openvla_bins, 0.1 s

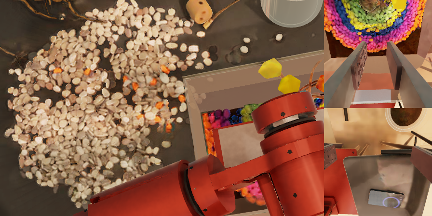R 577 203 899, 11 28 95, 99 1 -11, 94. L 171 52 941, 24 16 96, 96 -20 -21, 24. Camera 1106, -13 -28 -95

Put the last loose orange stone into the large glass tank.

128 128 128 128 128 128 255 127 125 119 129 129 128 66
